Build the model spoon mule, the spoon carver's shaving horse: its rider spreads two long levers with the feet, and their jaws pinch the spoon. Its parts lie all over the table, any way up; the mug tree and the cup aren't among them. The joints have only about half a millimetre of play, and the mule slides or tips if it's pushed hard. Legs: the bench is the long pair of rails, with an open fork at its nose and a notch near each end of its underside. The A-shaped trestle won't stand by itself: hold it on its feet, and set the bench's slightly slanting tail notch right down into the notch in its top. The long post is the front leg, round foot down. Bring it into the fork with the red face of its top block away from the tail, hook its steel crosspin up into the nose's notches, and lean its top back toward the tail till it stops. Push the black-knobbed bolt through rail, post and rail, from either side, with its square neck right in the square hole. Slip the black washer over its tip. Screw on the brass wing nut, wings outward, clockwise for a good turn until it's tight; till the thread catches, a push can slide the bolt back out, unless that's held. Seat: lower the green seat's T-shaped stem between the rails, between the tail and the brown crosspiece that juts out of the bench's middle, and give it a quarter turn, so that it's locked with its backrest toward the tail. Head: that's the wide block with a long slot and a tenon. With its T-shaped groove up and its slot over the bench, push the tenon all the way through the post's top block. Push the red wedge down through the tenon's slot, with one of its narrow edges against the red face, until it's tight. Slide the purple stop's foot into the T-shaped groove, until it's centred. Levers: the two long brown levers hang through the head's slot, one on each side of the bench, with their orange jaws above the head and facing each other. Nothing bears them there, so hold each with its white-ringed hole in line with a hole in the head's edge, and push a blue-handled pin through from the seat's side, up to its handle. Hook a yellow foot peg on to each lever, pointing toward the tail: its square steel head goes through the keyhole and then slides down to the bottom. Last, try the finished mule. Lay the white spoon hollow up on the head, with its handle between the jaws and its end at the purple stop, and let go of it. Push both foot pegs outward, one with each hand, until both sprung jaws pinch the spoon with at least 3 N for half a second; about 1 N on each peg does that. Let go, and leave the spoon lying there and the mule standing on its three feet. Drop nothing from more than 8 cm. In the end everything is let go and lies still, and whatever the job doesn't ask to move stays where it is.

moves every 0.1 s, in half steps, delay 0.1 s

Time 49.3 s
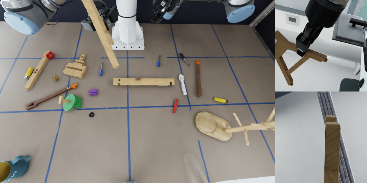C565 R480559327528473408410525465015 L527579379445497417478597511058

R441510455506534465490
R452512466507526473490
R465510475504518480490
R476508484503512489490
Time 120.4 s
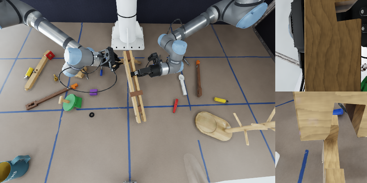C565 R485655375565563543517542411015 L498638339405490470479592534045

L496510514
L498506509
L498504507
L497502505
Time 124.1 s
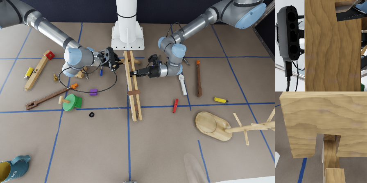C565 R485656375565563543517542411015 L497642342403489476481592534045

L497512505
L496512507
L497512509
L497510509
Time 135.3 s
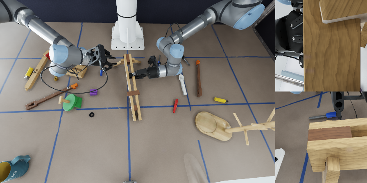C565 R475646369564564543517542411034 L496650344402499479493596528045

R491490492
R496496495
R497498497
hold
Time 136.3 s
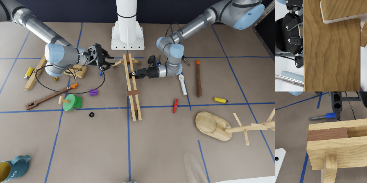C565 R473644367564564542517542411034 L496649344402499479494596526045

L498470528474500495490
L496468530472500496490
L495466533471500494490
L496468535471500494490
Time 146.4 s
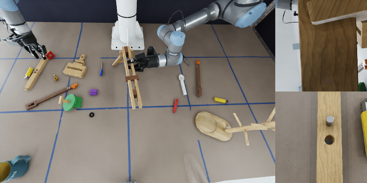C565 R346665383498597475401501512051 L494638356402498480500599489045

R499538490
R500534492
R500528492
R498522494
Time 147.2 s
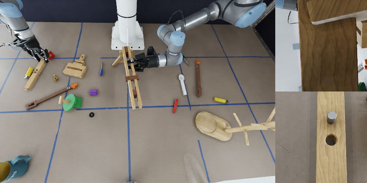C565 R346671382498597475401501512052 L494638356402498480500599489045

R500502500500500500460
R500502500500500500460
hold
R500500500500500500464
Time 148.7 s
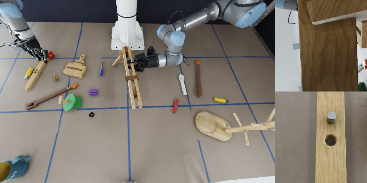C565 R347671382498597475401501512031 L494638356402498480500599489045

R497462503
R497458503
R497458503
R497460503
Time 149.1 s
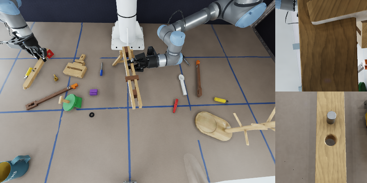C565 R347667382498597475401501512031 L494638356402498480500599489045

R499466502
R499470502
R498478501
R498486501
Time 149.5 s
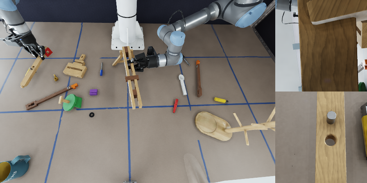C565 R347663382498597475401501512031 L494638356402498480500599489045

R498492501
R498494501
R498496501
hold
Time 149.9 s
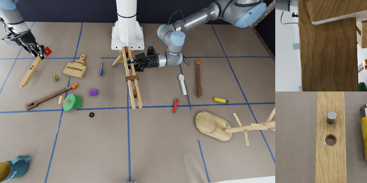C565 R347662382498597475401501512031 L494638356402498480500599489045

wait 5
R500500492498500501490
R503500468490496501490
R505496434476492505490
R511488390461488509490
R513476348446484516490
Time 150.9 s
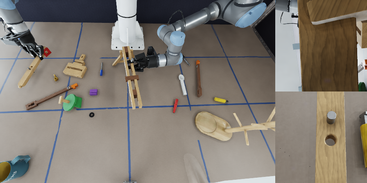C565 R346661379497596471401501511031 L494638356402498480500599489045

R515458312433480522490
R515434283424478531490
R511406265415478538490
R509376257410480548490
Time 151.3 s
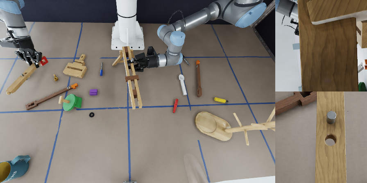C565 R348657358493585447400494504031 L494638356402498480500599489045

R507394314430486538490
R505372321428488544490
R504352330427492549490
R504326330421494557490
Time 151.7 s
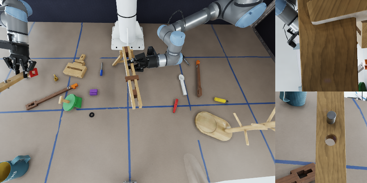C565 R349644332485561422403477501031 L494638356402498480500599489045

R504306338418498562490
R505298357421502563490
R507304383428506561490
R508320408439510554490
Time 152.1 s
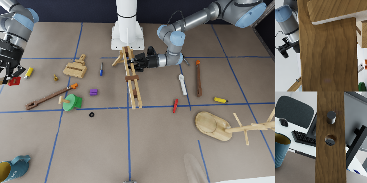C565 R349622313476527407411456511031 L494638356402498480500599489045

R509350433450510544490
R508388456464508532490
R507428473475506522490
R504458486485504513490
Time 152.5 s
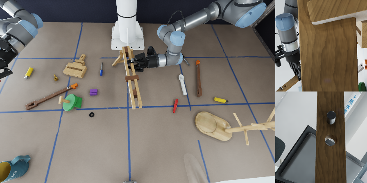C565 R350603303470500405421444525031 L494638356402498480500599489045

R502478493492502507490
R501490496
R501496498
hold
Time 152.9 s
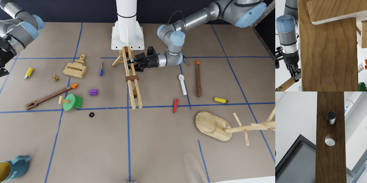C565 R350599302468495405424442529031 L494638356402498480500599489045

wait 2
R501498498
R503490495495502504490
R505478490488504510490
R511462482480508516490
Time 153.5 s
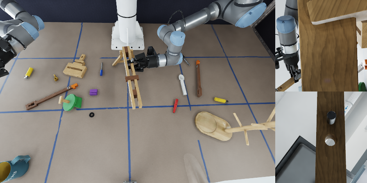C565 R350599302468493405424442529031 L494638356402498480500599489045

R520444477472510525490
R531426472464512532490
R547410469458514540490
R566396470451514546490
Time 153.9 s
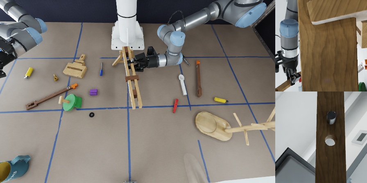C565 R352592299466480408431439539031 L494638356402498480500599489045

R588386472445514554490
R613378475440512559490
R642374479438510566490
R672374482436508571490
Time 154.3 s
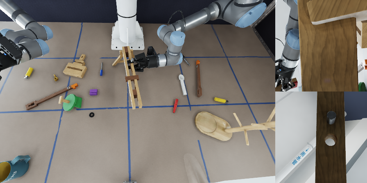C565 R362579295468453418448436557031 L494638356402498480500599489045

R700380484437506575490
R726390487436502580490
R747402489439500583490
R694432492454498564490
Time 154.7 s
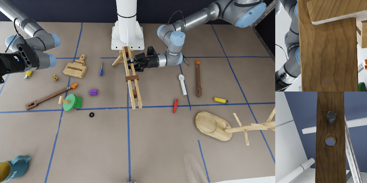C565 R384564293485425435469441575031 L494638356402498480500599489045

R706446491457496565490
R716458488459494566490
R736468486459492573490
R752480483460490577490
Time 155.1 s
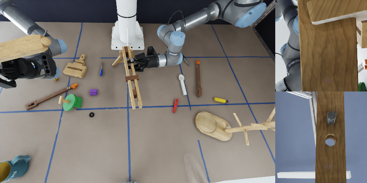C565 R410556292509413452483451585031 L494638356402498480500599489045

R753494481463488578490
R742506480466488575490
R723518479471488571490
R701524480475488564490
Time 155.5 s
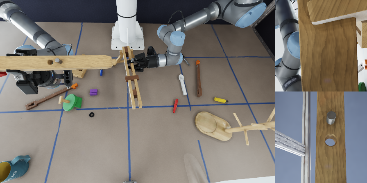C565 R441554291539414467493462592031 L494638356402498480500599489045

R673528480482488558490
R643528482485490548490
R612526485491492538490
R578520489494494529490
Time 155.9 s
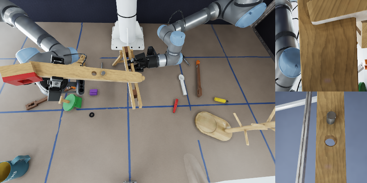C565 R463557288561424477497469595031 L494638356402498480500599489045

R548514492497496518490
R525508495499498511490
R512504497
R506502498
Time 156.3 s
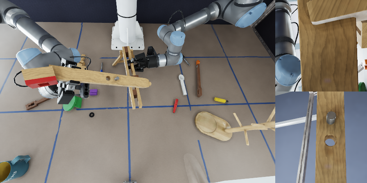C565 R470559288568429480498471596031 L494638356402498480500599489045

hold
hold
hold
hold
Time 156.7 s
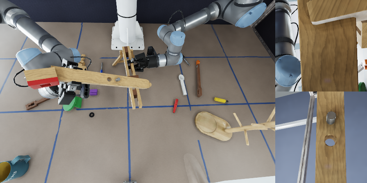C565 R471559287569430480499471596031 L494638356402498480500599489045

hold
R504502499498498501490
R522514496494498508490
R546532493488496516490
R576554490481494529490
R607578487475492541490
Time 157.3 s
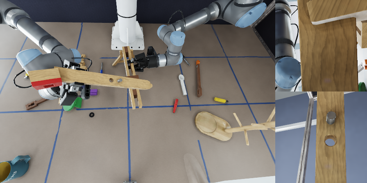C565 R472560287570431481498472596031 L494638356402498480500599489045

R629600485467490551490
R645622482463486559490
R653640482459482566490
R651652482457478571490
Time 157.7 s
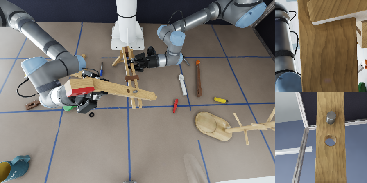C565 R488571285583445493498485599031 L494638356402498480500599489045

R642660485455474574490
R626660488456470576490
R604656492458466575490
R582646496459464573490
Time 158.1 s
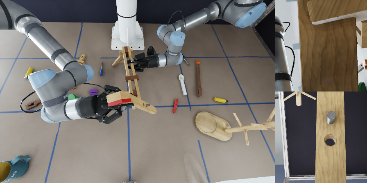C565 R506590283596473510490501600031 L494638356402498480500599489045

R559632501464462567490
R538616508468462562490
R520596511472462554490
R505578511478466546490
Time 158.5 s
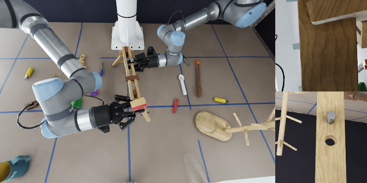C565 R515607284596504526473512596031 L494638356402498480500599489045

R497558511482472539490
R494540508488480529490
R493524506492486517490
R495514504495492510490
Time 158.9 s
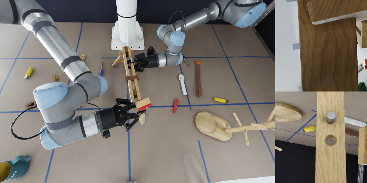C565 R515614285590523537460513591031 L494638356402498480500599489045

R496508501497496505490
R498504501
hold
hold
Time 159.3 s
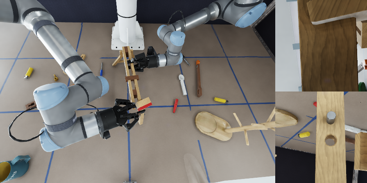C565 R515616285588526539457514589031 L494638356402498480500599489045

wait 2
R497502503
R496504507
R493506512
R492510515
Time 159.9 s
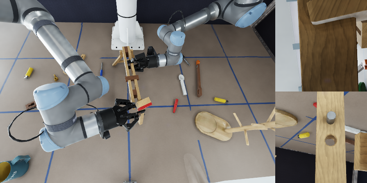C565 R514616285588526539457514589031 L494638356402498480500599489045

R492510517
R493510519
R496510520
R496508520
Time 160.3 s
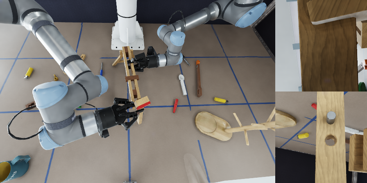C565 R513616287588526538457514589031 L494638356402498480500599489045

R499508517
R499506517
R499506517
R498506515
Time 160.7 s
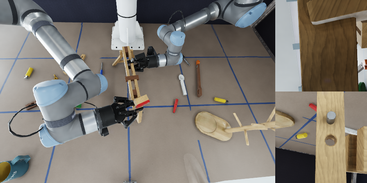C565 R513616288588526538457514589031 L494638356402498480500599489045

R500506513
R501506510
R500506508
R502506508
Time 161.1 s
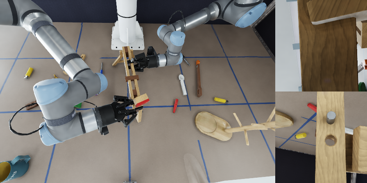C565 R513617289588526538457514589031 L494638356402498480500599489045

R504504507
R506504507
R506502505
R507502504
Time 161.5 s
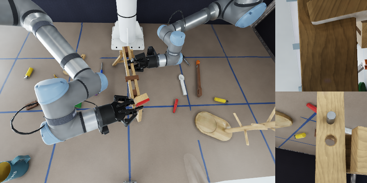C565 R513617290588526539457514589031 L494638356402498480500599489045

R507502504
R509500502
R507500502
R507498502
R504498501502506499490
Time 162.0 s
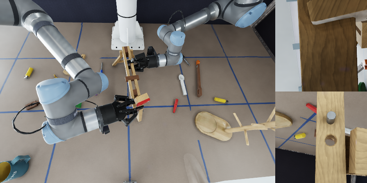C565 R513617290588526539457514589031 L494638356402498480500599489045

R504498501502512499490
R502498499502522499490
R498502499502530499490
R496502499502534499490
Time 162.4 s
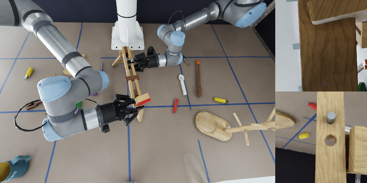C565 R514617290590526535461513591031 L494638356402498480500599489045

R496502499499536498490
R496502499499532498490
R496502499499528498490
R496502501500520500490
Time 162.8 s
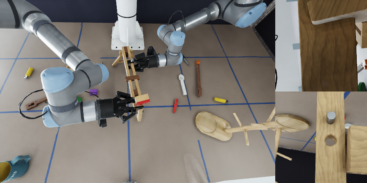C565 R514617290594525522475513596031 L494638356402498480500599489045

R495502504500512500490
R495502504500508500490
R495502506
R496502507
